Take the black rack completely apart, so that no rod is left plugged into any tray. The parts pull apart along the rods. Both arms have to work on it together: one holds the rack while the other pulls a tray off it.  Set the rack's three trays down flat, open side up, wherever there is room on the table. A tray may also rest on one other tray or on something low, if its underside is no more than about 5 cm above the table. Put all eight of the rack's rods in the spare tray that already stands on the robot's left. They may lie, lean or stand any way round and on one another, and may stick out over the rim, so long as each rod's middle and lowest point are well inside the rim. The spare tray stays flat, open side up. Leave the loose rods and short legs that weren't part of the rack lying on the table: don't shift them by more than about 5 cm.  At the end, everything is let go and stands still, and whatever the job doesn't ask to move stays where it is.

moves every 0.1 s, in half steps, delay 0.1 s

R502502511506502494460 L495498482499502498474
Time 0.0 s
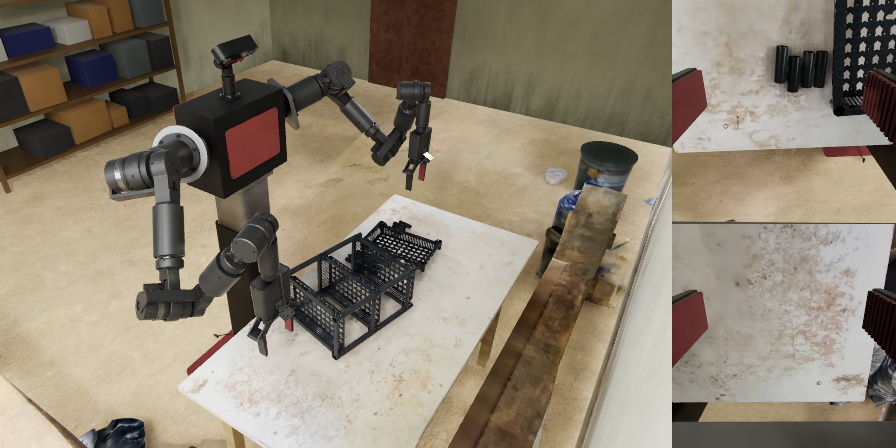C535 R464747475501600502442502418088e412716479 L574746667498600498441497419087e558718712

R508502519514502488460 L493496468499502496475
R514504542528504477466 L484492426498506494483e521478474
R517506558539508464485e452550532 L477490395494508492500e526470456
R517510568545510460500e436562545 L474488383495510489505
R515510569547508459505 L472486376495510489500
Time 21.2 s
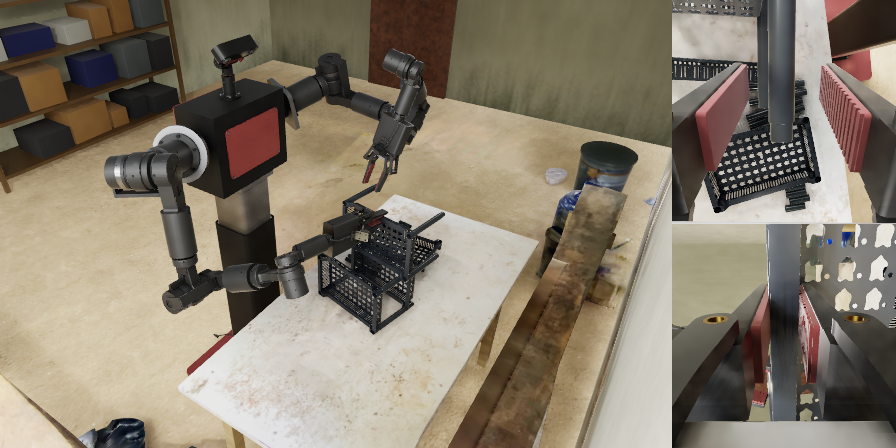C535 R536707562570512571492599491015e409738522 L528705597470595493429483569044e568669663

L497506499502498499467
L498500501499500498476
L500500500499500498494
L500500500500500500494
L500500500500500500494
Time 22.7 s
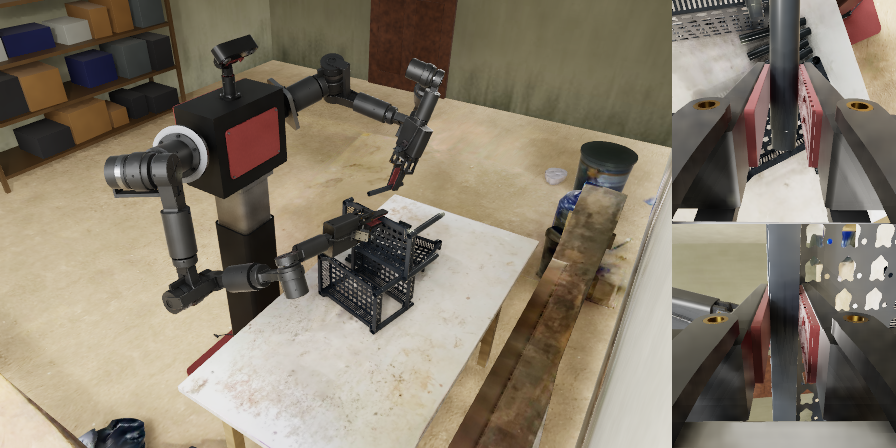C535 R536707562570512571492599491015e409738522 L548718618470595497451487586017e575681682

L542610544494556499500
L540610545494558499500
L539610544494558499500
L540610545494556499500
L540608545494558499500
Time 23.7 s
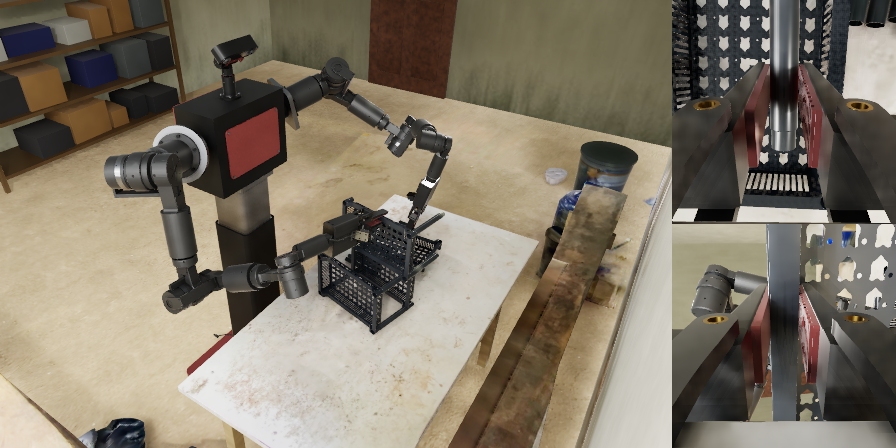C535 R536707562570512571492599491015e409738522 L568774637477597512550501586017e570701702

L499566503
L497544502
L498520501
L500506500
hold
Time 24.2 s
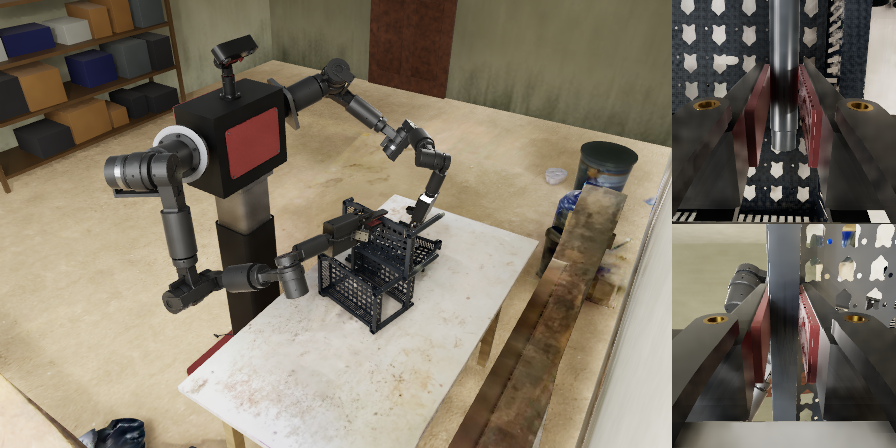C535 R536707562570512571492599491015e409738522 L568787638477596512550501586017e568705703

hold
hold
L500500500499502498514
L500500500499502498510
L500500500500500500508
hold
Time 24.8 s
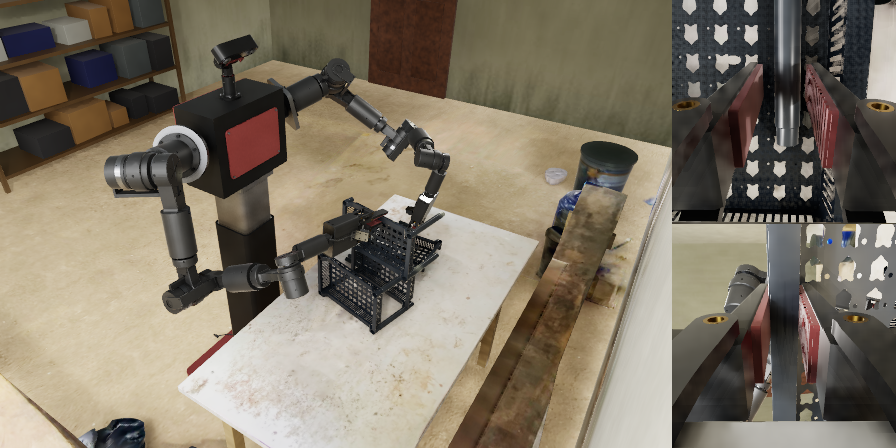C535 R536707562570512571492599491015e409738522 L568787638477597512551502586027e568705703

hold
hold
L500478500
L500456500
L503414493499498498517
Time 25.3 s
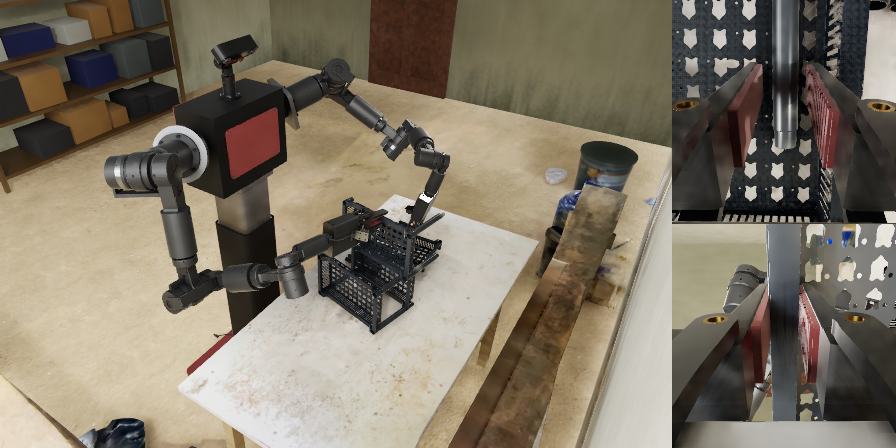C535 R536707562570512571492599491015e409738522 L567786638477596513551501586027e568705703

L505382489499496498517
L512380453492476498513
L519390417486458497500
L521394402483452497500
L521394399483448497500
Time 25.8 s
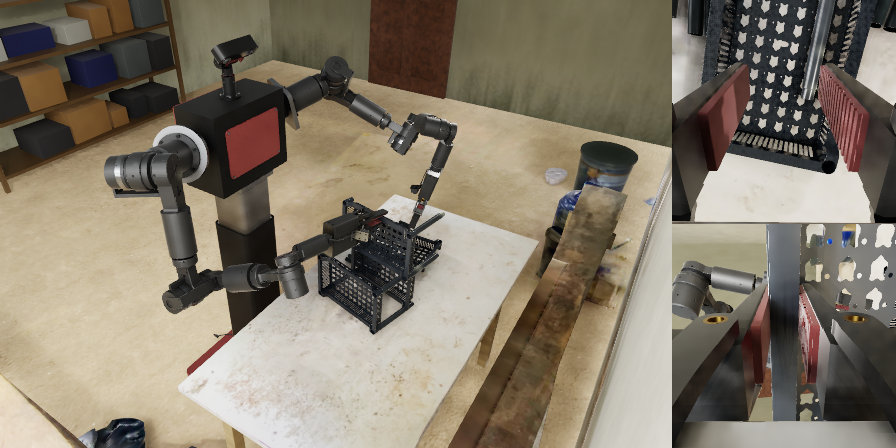C535 R536707562570512571492599491015e409738522 L570758627477597502530505595043e573696698

L521394399483448500500
L521392399482450498500
L523392398483450497500
L521394399483450497500e498464439
L521394399483448497500e494462437
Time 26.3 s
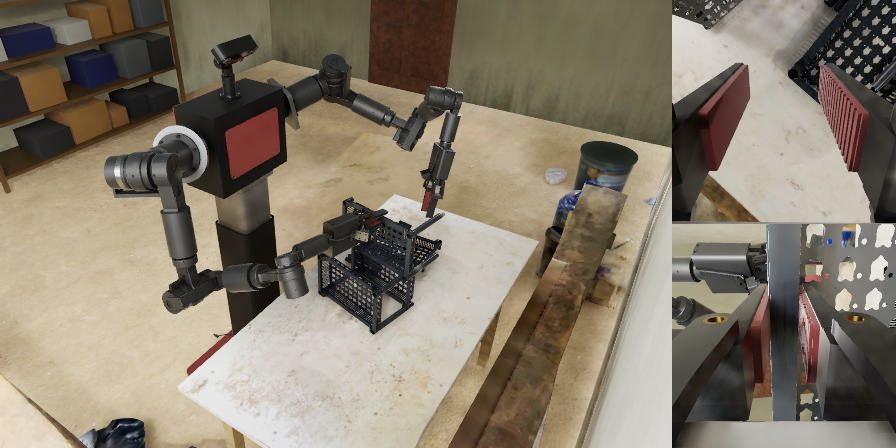C535 R536707562570512571492599491015e409738522 L576731602484596479481518596043e574686686

L518392398483450497500
L520392397483450497500
L520392397483450497500
L502422400488460496500
L483450400491470497500
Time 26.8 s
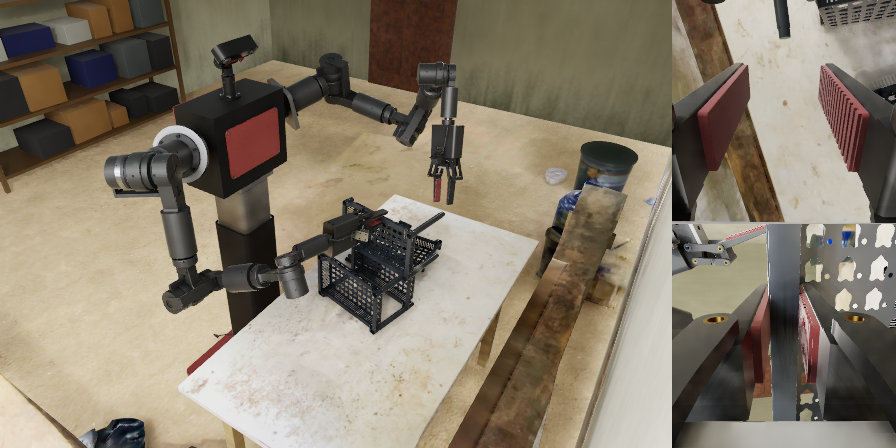C535 R536707562570512571492599491015e409738522 L581705577500592461439531573043e572675670

L459494407495486496500
L445526414
L452530436
L468522456
L484508480
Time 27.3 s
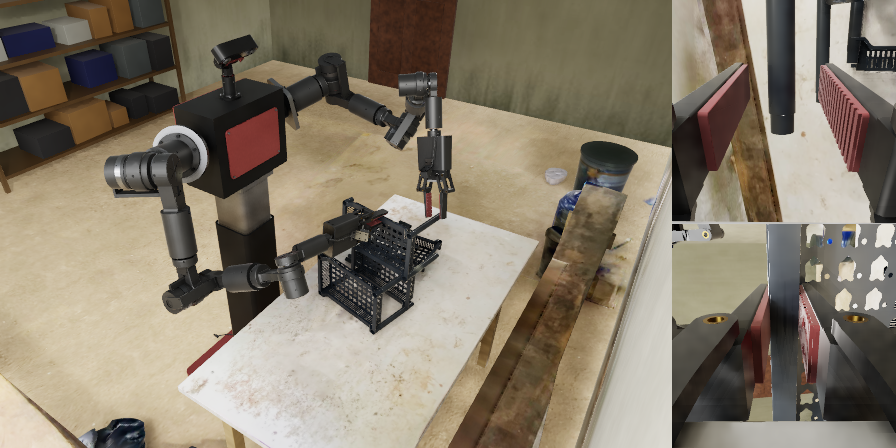C535 R536707562570512571492599491015e409738522 L571706557506591459433534566043e564672657

L495502496
L500500500
hold
hold
L500500500498500501468
L500500500498500501468
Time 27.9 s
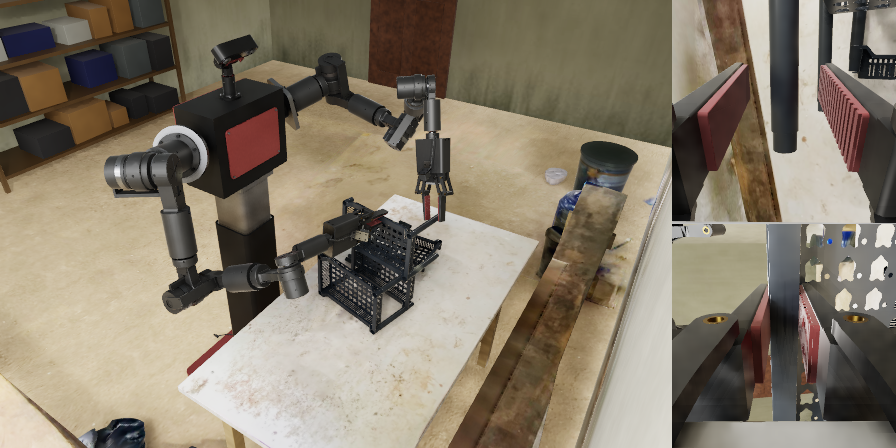C535 R536707562570512571492599491015e409738522 L571707555506591459433534566043e563672656

L500500500500500500477
L500500500500500500495
L500500500500500500495
L500500500500500500494
L509500510500500500504
L522500522
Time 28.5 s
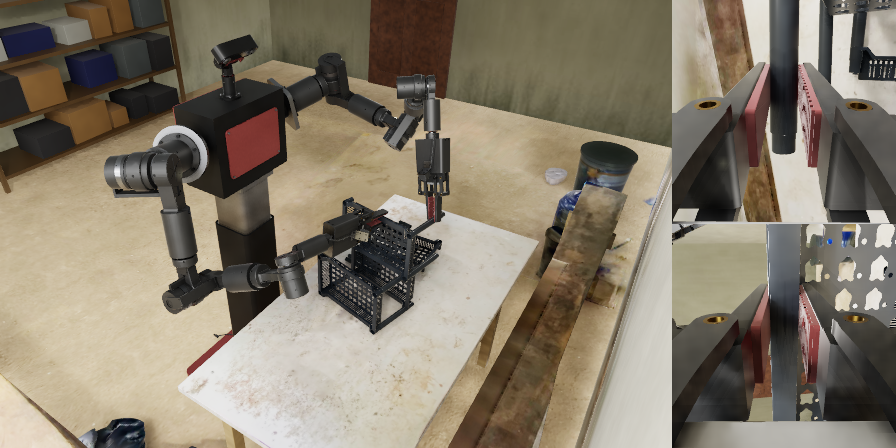C535 R536707562570512571492599491015e409738522 L570707555506591458433534566017e563672657

L537500538
L548500550
L558508572503504501500
L564518587503510501500
L528552592508528502500
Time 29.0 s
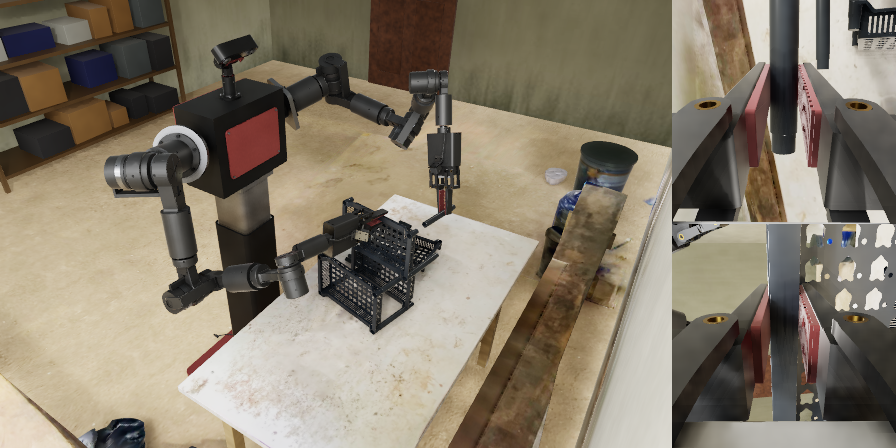C535 R536707562570512571492599491015e409738522 L581707567504591459436534569017e569675665

L487582588514544503500
L462600586518552505500
L456604585518556505500
L454606586518558505500
L452606586519558504500
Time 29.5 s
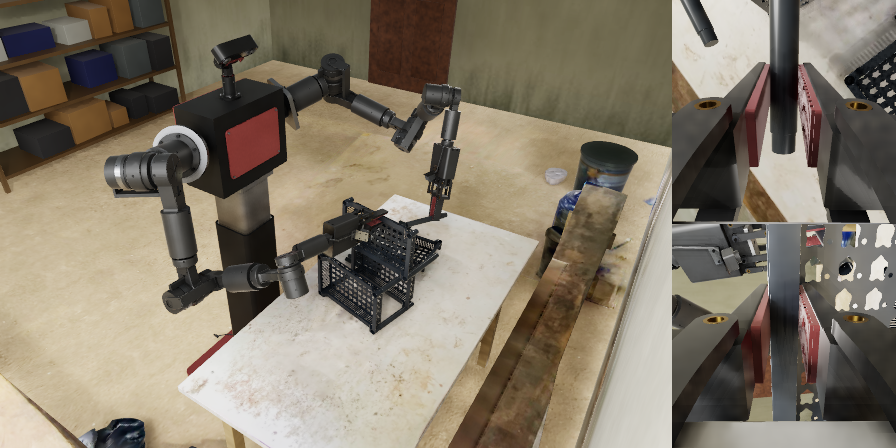C535 R536707562570512571492599491015e409738522 L577726587489595471468525592017e572684678

L452606586519556504500
L452606586519556504500
L452606586519558504500
L450606584519558504500
L455612576517552503500
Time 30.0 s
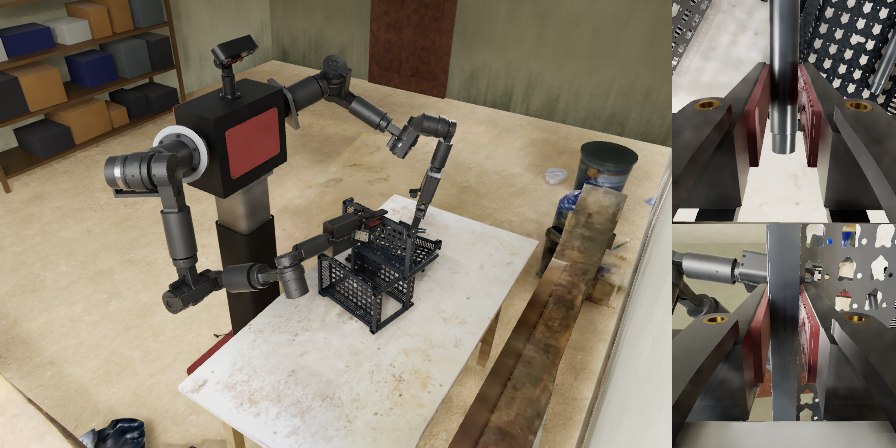C535 R536707562570512571492599491015e409738522 L565756611477597499527508596017e570695684

L460616570516546502500
L476612543510526501500
L490604517503508501500e472544509
L496574505e477534506
L495550503
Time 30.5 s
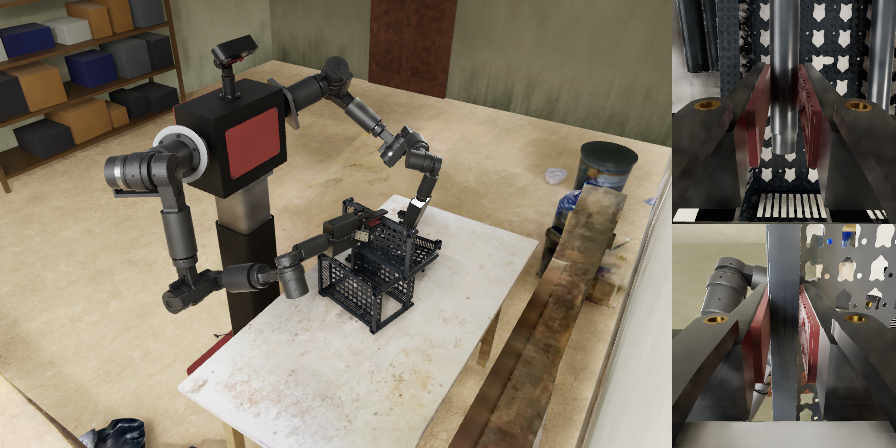C535 R536707562570512571492599491015e409738522 L558783622478597513552500586017e565705687

L497522499
L500506500
hold
hold
L500500500500500500514
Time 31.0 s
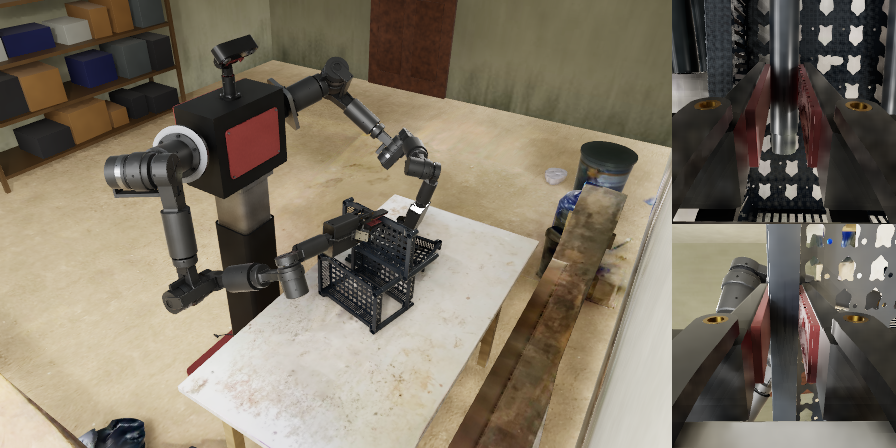C535 R536707562570512571492599491015e409738522 L558787622478597513551501586017e563707688

L500502500500500500510
L500500500500500500508
hold
hold
hold
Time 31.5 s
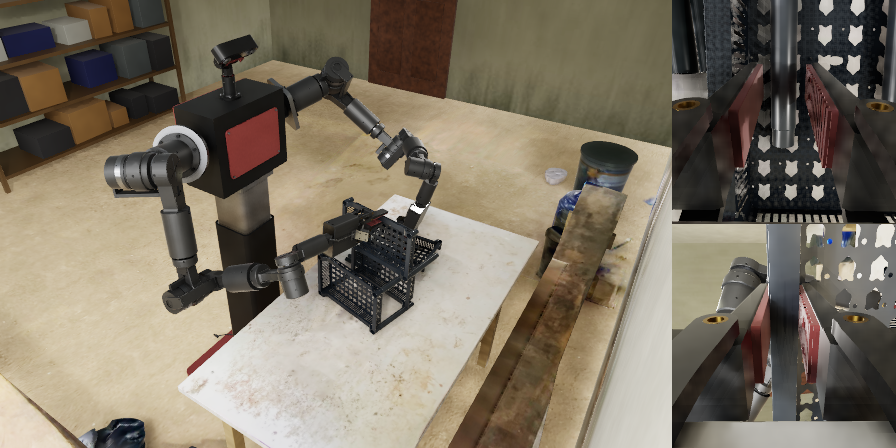C535 R536707562570512571492599491015e409738522 L558787622478597513551501586026e563707688

L500480500
L500458500
L499420498500498500517
L499392498500496500517
L491404490500476500513
L482430483500456500500
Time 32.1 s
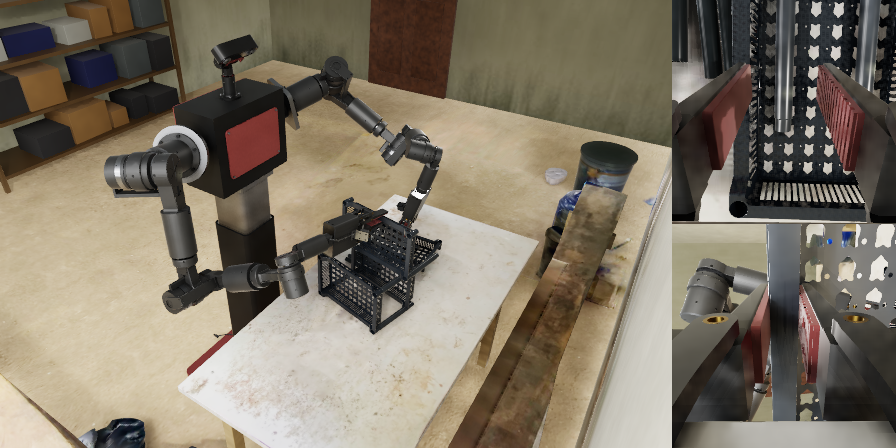C535 R536707562570512571492599491015e409738522 L557770622477596512546500589041e566703687

L475440481498446501500
L471438478497438499500
L469438480497436499500
L468438481497436499500
L469438480498436501500
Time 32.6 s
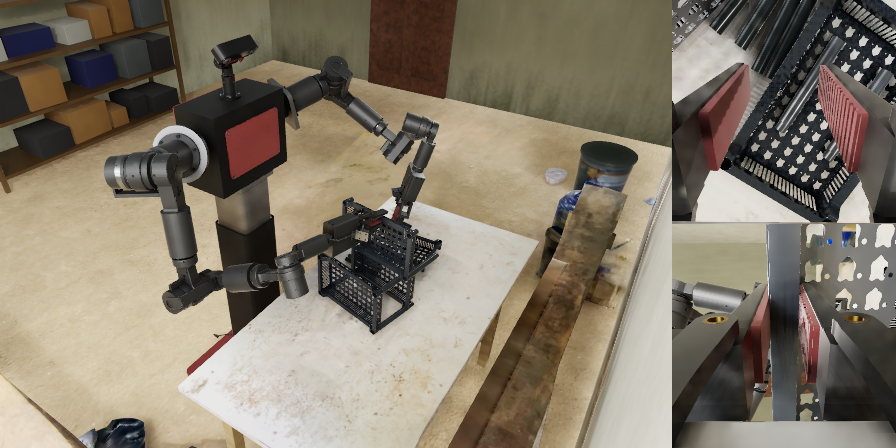C535 R536707562570512571492599491015e409738522 L550754617474597498491500600042e566703688

L468438478498438501500
L468438478499438498500
L469440480499438498500e487508473
L459462465497454499500e479512461
L448484451497468499500
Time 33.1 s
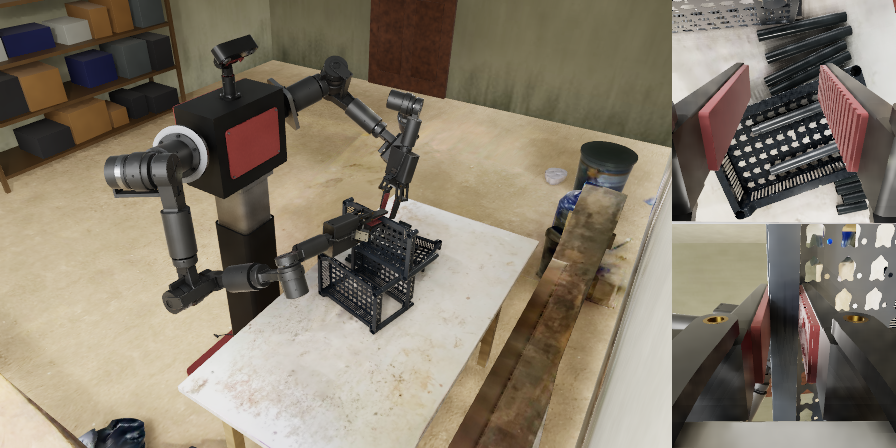C535 R536707562570512571492599491015e409738522 L543740613479597486439498579042e565704686

L435512440499484498500
L430532432
L445532448
L463522467
L484510484
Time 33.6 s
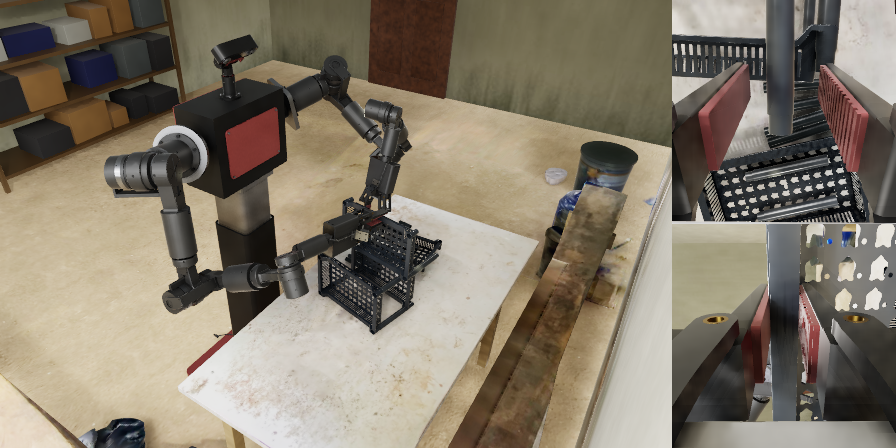C535 R536707562570512571492599491015e409738522 L528743598482597482428500570042e557707674

L494502494
hold
hold
L500500500500500500468
L500500500500500500468
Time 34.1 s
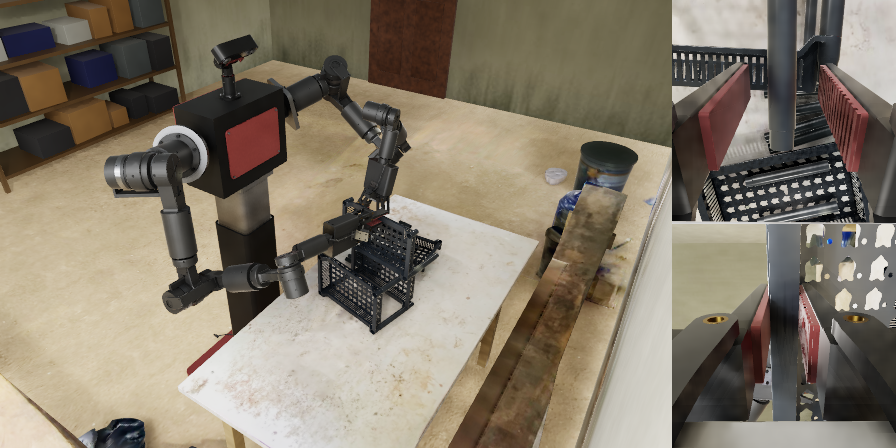C535 R536707562570512571492599491015e409738522 L527744597482597482428500570038e557707673

L500500500500500500477
L500500500500500500494
L500500500500500500494
L500500500500500500494
L511500509500500500504
L522500522
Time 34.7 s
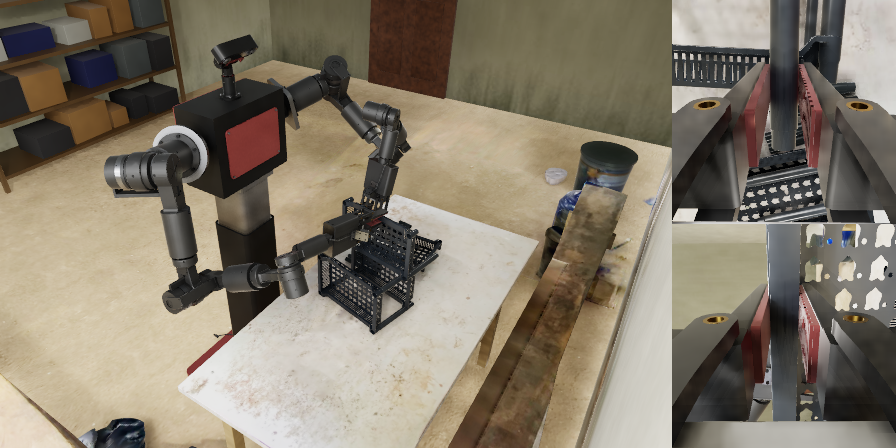C535 R535707562570512571491599491015e409738522 L527744597482597481428500570017e557707673

L532500534
L541502543
L554502555500506500500
L564502563500512500500
L556502554501528502500
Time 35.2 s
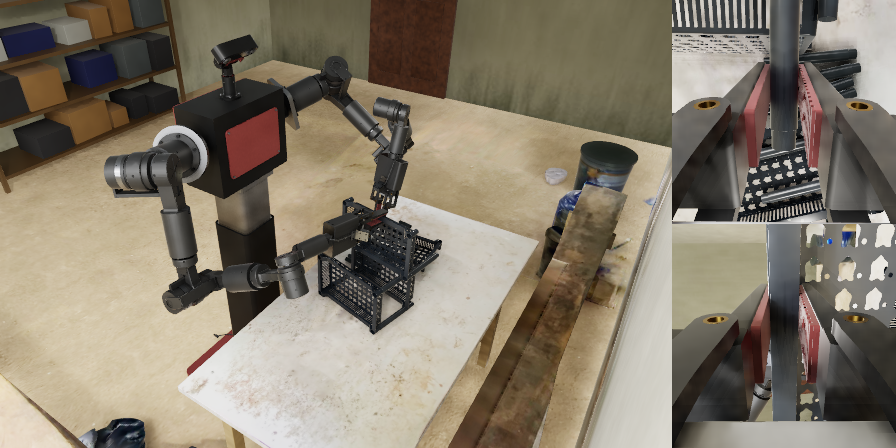C535 R536707562570512571492599491015e409738522 L535744605481596482431500572017e560708681

L544502540501544502500
L540506534501554502500
L540508534500558500500
L541526535500558500500
L541542535502558499500
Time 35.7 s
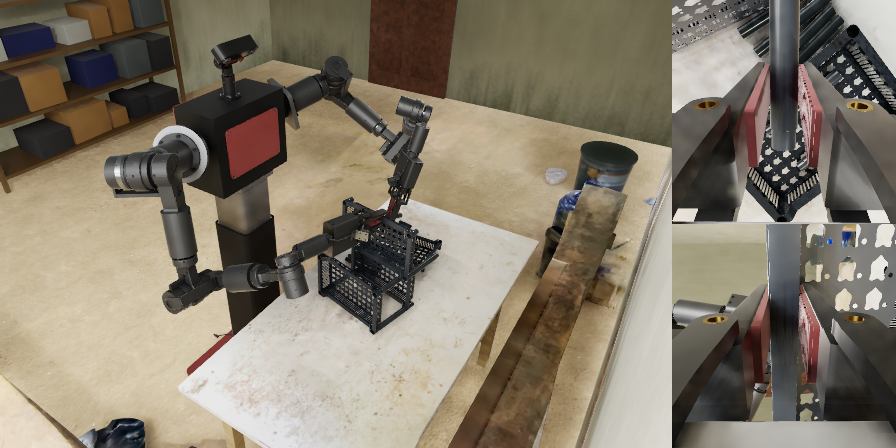C535 R536707562570512571492599491015e409738522 L547745617475596490468501595017e566704689

L541560535503558501500
L541570535503560501500
L541574535502558499500
L539572536502558499500
L533586531503548501500
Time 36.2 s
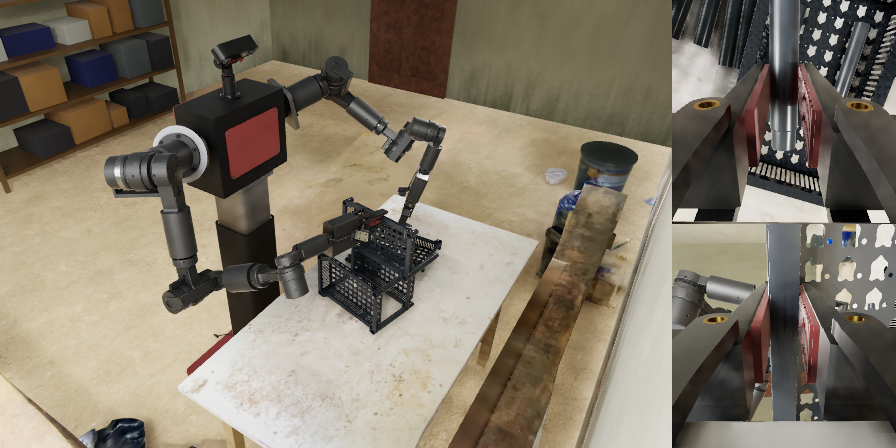C535 R536707562570512571492599491015e409738522 L558761626475596507532502595017e567703692

L526598524502536499500
L513598515502518499500
L503590508
L499566503
L498544501
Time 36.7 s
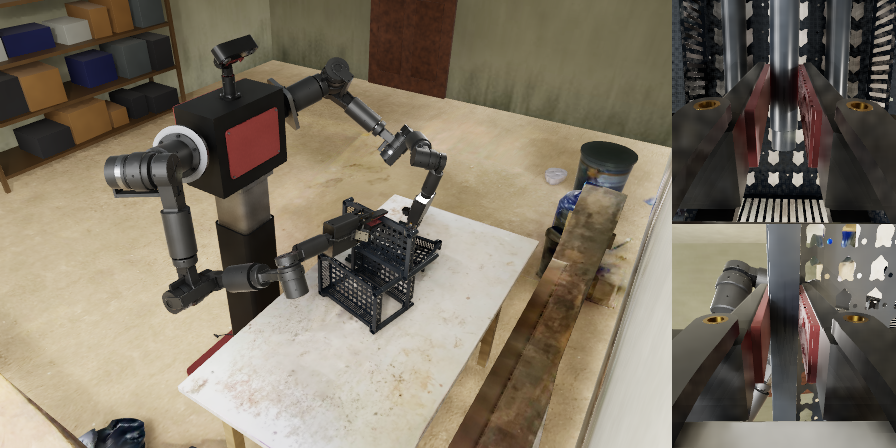C535 R536707562570512571492599491015e409738522 L563784630477597513551501586017e565707694

L499522503
L499506503
hold
hold
hold
L500500500500500500514
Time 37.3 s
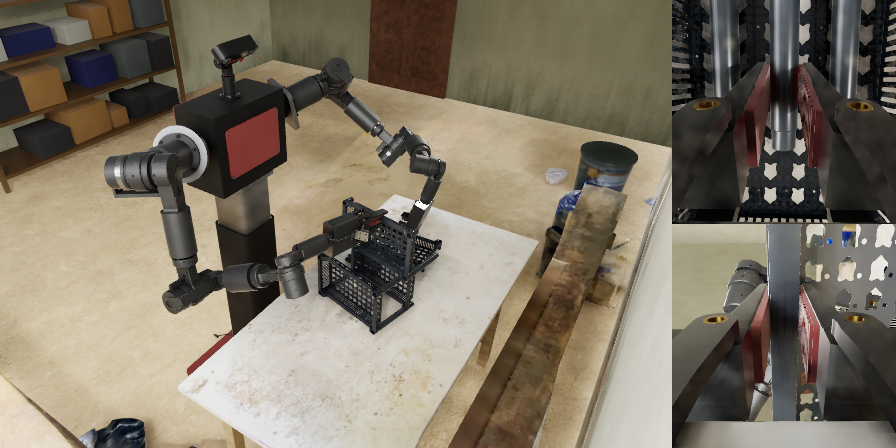C535 R536707562570512571492599491015e409738522 L563788630477597513551501586017e564708695

L500500500500500500510
L500500500500500500508
hold
hold
hold
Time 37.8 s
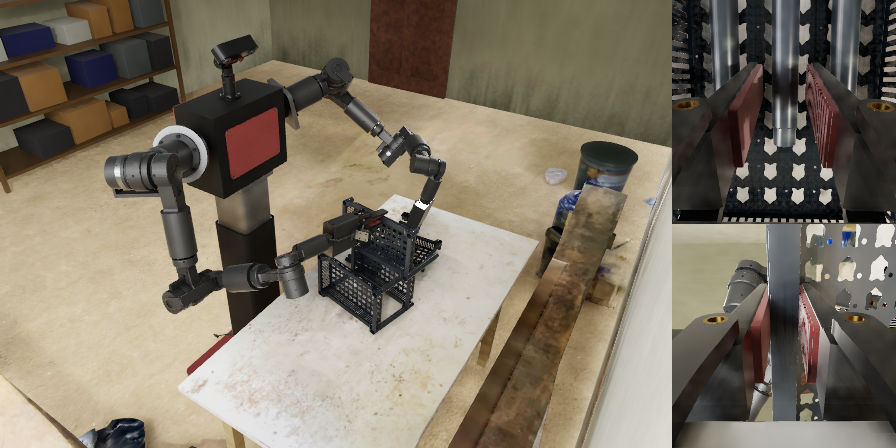C535 R536707562570512571492599491015e409738522 L563788630477597513551501586027e564708695

L500478500
L500456500
L501418497500498500517
L503388493500496500517
L514402459492478498513
L522426429486460497500
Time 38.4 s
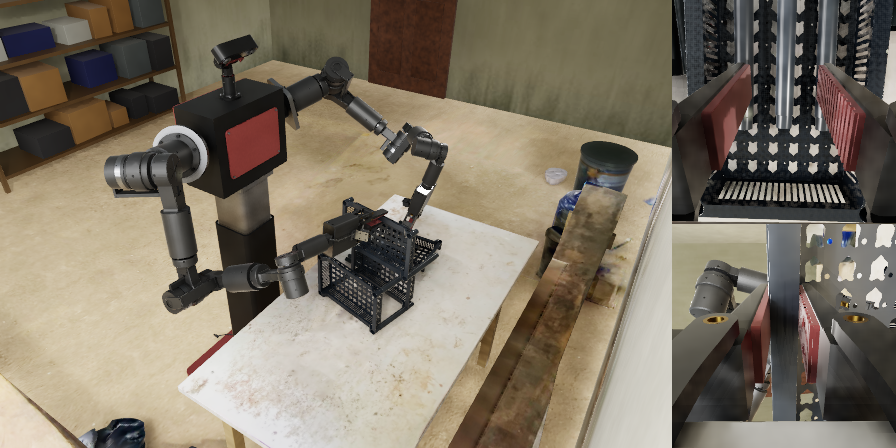C535 R536707562570512571492599491015e409738522 L563771629477597512547501588042e567703693

L530438408482446498500
L535438394481438496500
L536440392479436497500
L534440390479436497500
L534440393479436497500
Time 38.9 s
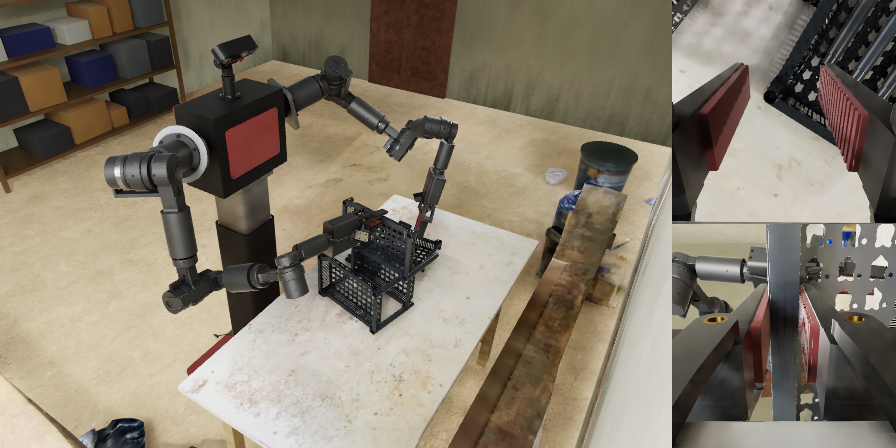C535 R536707562570512571492599491015e409738522 L570756608479597488501513599043e569699689

L533438391481438496500
L534438393481438496500
L533438391481438496500
L512460393483450497500
L492478392486462497500
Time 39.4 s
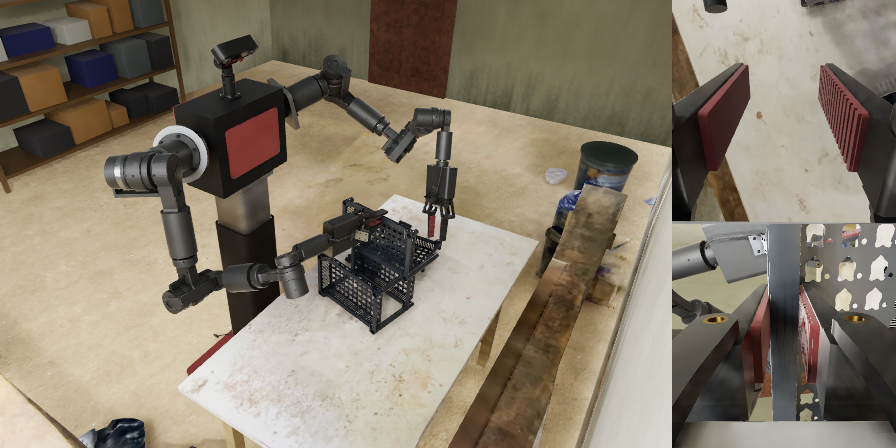C535 R536707562570512571492599491015e409738522 L580741580497593463444529578043e567697680

L465508401493482497500
L444530410
L452530436
L467520457
L485510481
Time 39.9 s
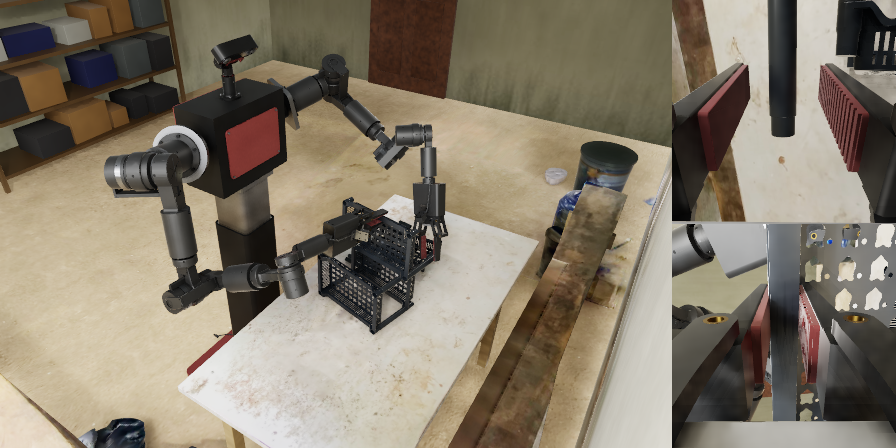C535 R536707562570512571492599491015e409738522 L571743556505591458433534566043e559697665

L497502495
hold
hold
hold
L499500498500500500468
L500500500500500500468
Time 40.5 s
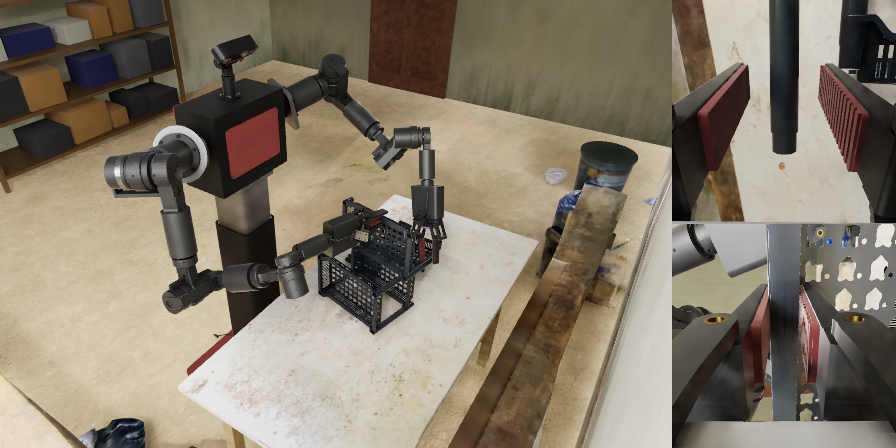C535 R536707562570512571492599491015e409738522 L570744555505591458433534566038e558697664

L500500500500500500477
L500500500500500500495
L500500500500500500494
L500500500500500500494
L512500511500500500504
L523500523
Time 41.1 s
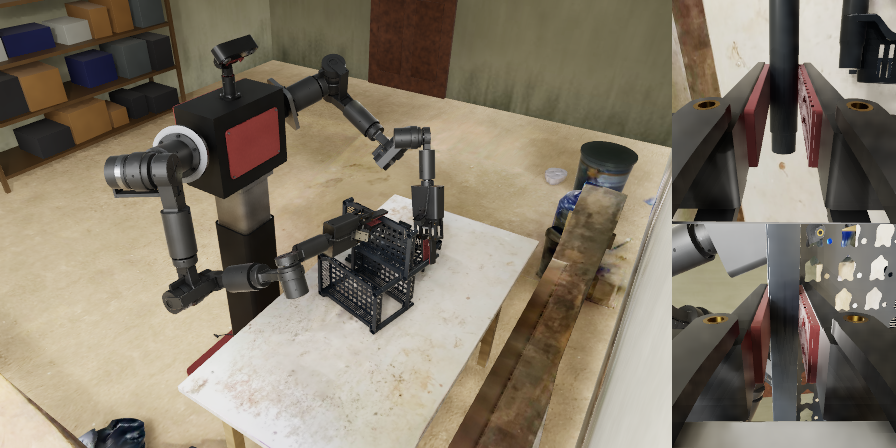C535 R536707562570512571492599491015e409738521 L570744555505591458433534566017e558697665

L538500539
L553502554
R487502485493500507490 L547502577503512501500
R474506469485500513490 L537502598508524502500
R449512438467496522490 L508502613514542503500
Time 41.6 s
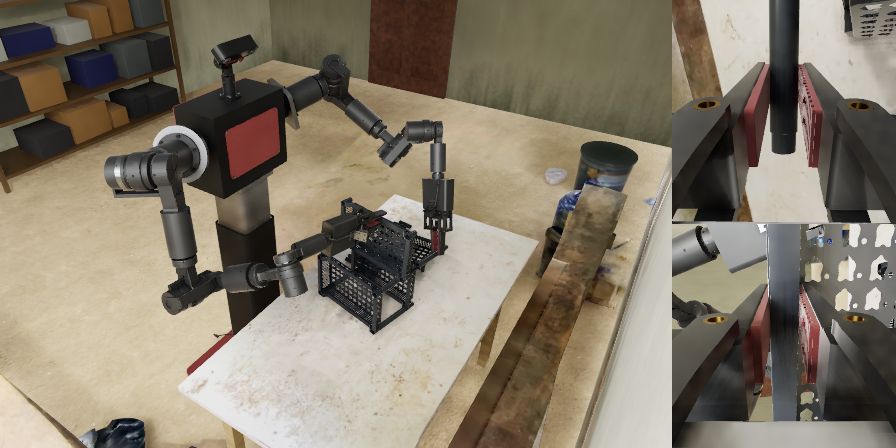C535 R534707560569517570488599489015e410736517 L580744568502591459438533571017e564698674

R429518413455494533490 L481502619517558503500
R421522397447494536490 L471514621519562504500
R419526393445494537490 L469524619519562504500
R420540395449494535490 L469546619519562504500
R422550396452494532490e521422423 L469564619519564504500
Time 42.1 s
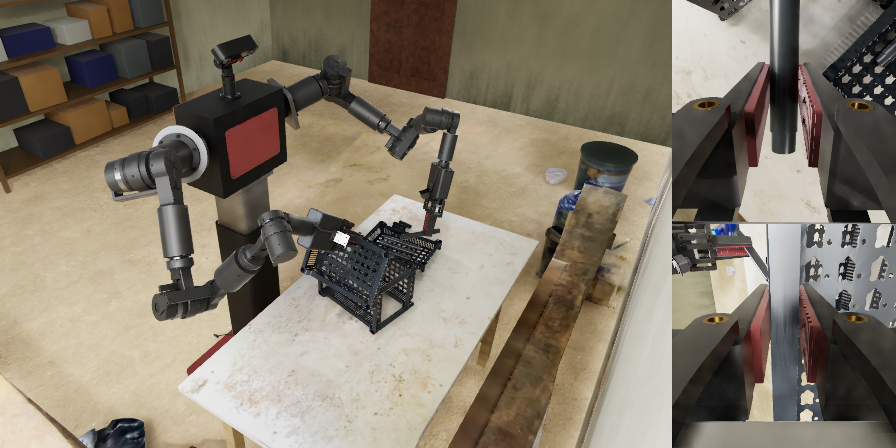C535 R516713541555558560463582456015e416722490 L575747595484596476480521596017e570696685

R426568405456494532490e505446446 L468574621521564503500
R432576413461496528490 L469576622521562503500
R434588419466496528490 L471578614518558502500
R435594421469496526490 L472580606518554502500
R435596421469498526490 L481590566513532501500
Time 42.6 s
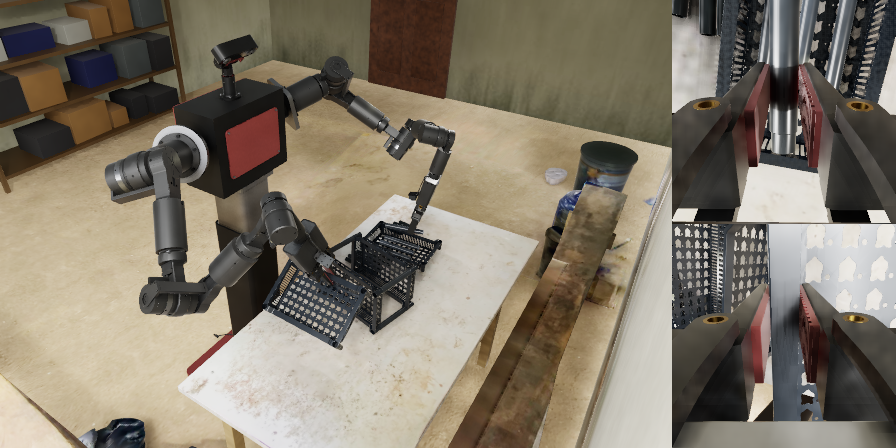C535 R496732516531589533448545428015e415708474 L567767627477597506543504590017e569701695

R433598422469498526490 L492596527506510501500
R433598422469496526490 L497574509
R433598422469496526490 L499550506
R434596424467498527490 L498524501
R434596424467498527490 L498506501
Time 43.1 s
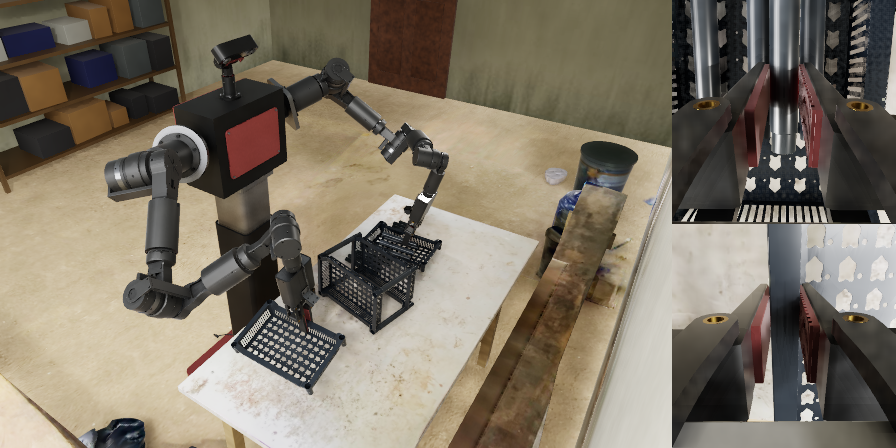C535 R480757496508599507443511418015e406706469 L565784634477597513551501586017e566706698

R446604438476496521490
R459612453481498515490
R474598476491500508490
R489582495
R496556501
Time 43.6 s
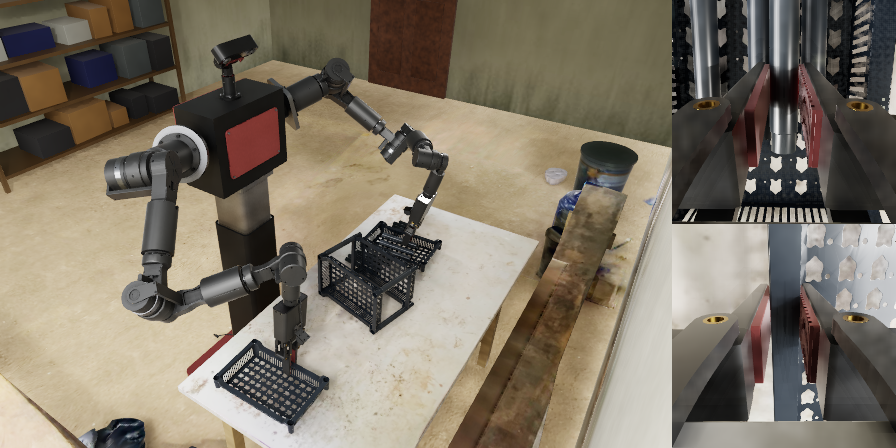C535 R470782484495599490445489417015e400709470 L565784634477597513551501586017e566707698

R498536501
R498518501
R500506500
hold
hold
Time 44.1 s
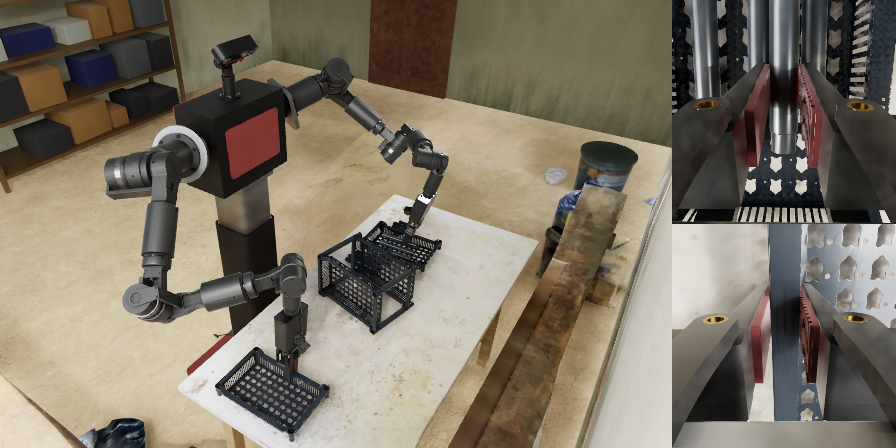C535 R470789484495599491445489417015e399711471 L565784634477597513551501586017e566707698

R500500500498500501522 L500502500500500500514
R500500500498500501522 L500500500500500500510
R500500500500498500520 L500500500500500500508
R499500498500500500507
hold
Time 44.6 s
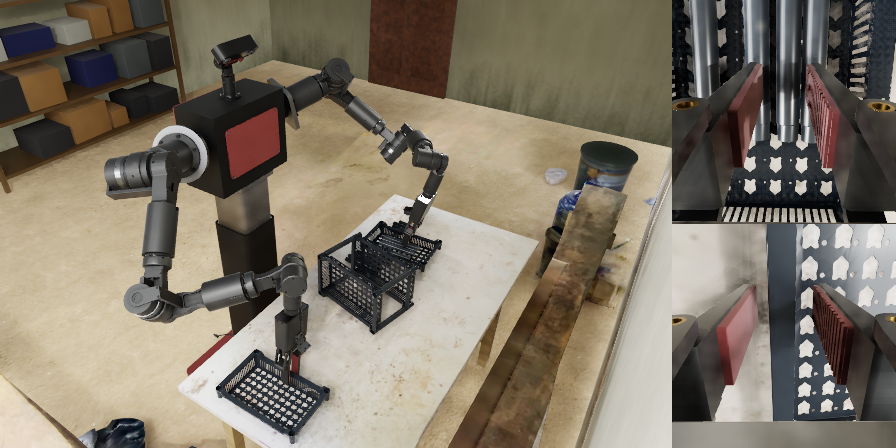C535 R470789484494599490445489417035e399711472 L565785634477597513551501586027e566707698

hold
hold
R500480500 L500480500
R500460500 L500462500
R503420498500498500510 L499458496498488504473
R505388497500498500510 L499460488498476508473
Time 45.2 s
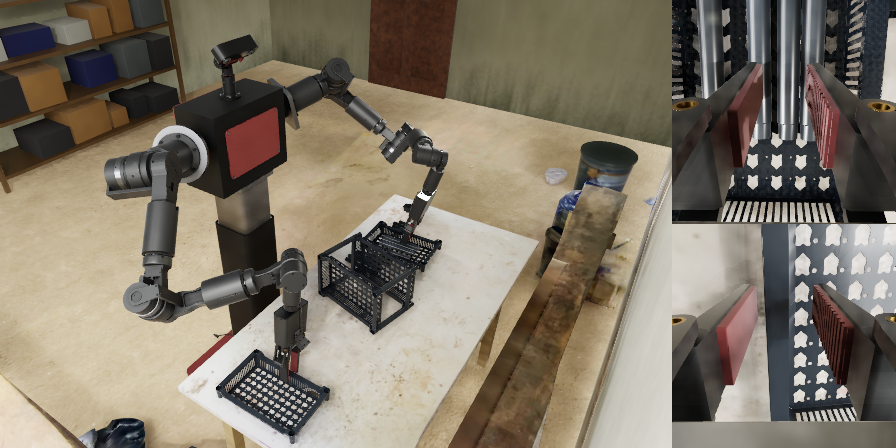C535 R469783484494599490445488417036e400710470 L565781634476596512550501587022e566706698

R516396509508502490508 L499468484497460517483
R520420523518502483500 L494474477495446521500
R526452543533504473500 L496474476494440523500
R537472559543506464500 L494476477494440523500
R536480568549508458500 L496476476494440523500
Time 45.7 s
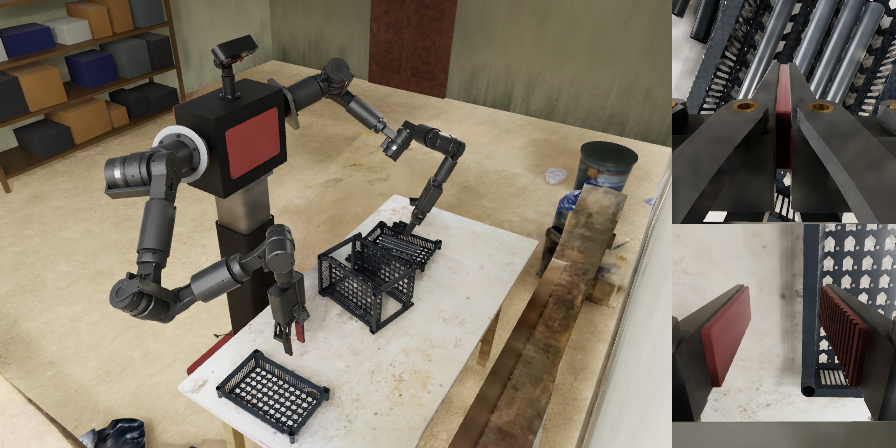C535 R475763490509599507443511418043e397708468 L563772629459591495507509599000e567706703

R536480572551510458500 L496476476494440523500
R531480575551510458500 L496476476494440523500
R531480578551510458500 L495476479494440523500
R526480581553510460500 L495476479494440523500
R525478584554510459500 L495476479493442522500
